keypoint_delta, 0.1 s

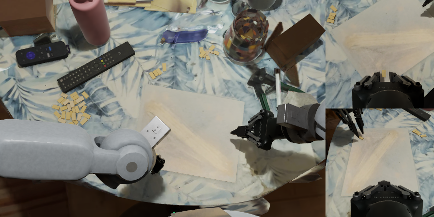R 176 973 204, -57 82 9, 16 0 99, 0. L -21 990 152, 16 97 16, 72 0 -70, 23. Camera 1018, 0 96 27, 100 0 0

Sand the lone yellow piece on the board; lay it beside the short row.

R500500500500500500500500500 L501508499494501503500501496
